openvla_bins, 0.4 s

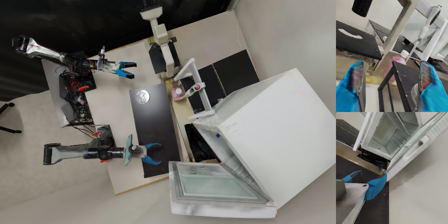R -49 248 838, 98 9 17, 5 73 -68, 89. L -212 -260 882, 100 7 6, -2 84 -54, 89. Camera 1111, 0 -5 -100

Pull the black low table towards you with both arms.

83 197 123 73 102 163 157 97 203 116 71 114 169 158
